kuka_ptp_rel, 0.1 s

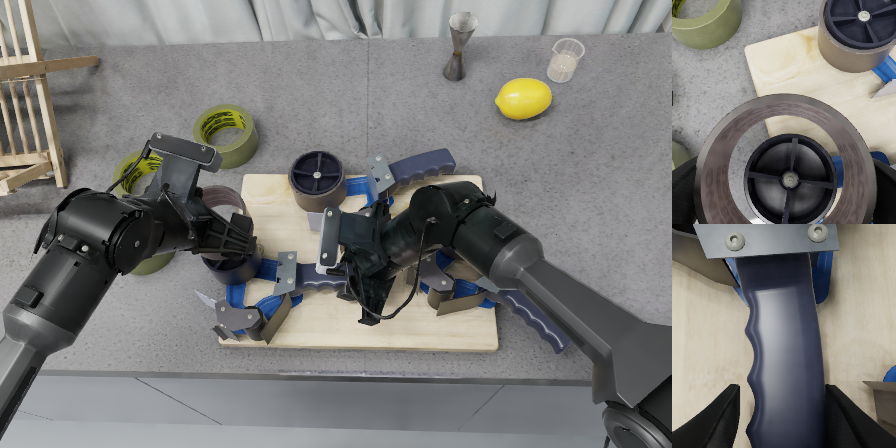R joints 36 99 -77 29 55 -62, 269 19 59, 2 51 -86, 100 -8 -3, 41. L joints -23 75 -71 4 60 -4, 311 183 149, 51 -13 -85, -32 -95 -5, 82. Camera -3 -19 722, 47 7 -88, 3 -100 -7

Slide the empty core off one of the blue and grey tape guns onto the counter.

R: GRIP(25.2)
L: PTP_REL {A1 0.12, A2 1.60, A3 -1.36, A4 -0.03, A5 -0.26, A6 0.12}
L: GRIP(70.9)
